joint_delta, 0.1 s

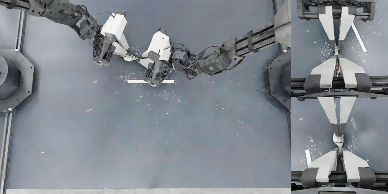R joints -4 27 32 32 -31 -20, 72 32 14, 29 79 -53, 94 -34 0, 5. L joints 28 11 43 91 -30 -53, 85 75 34, -24 -67 -70, -94 33 1, 0. Camera -235 16 815, 23 0 -97, 0 -100 0

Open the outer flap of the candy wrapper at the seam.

R500500500500500500495 L501506499499498505500
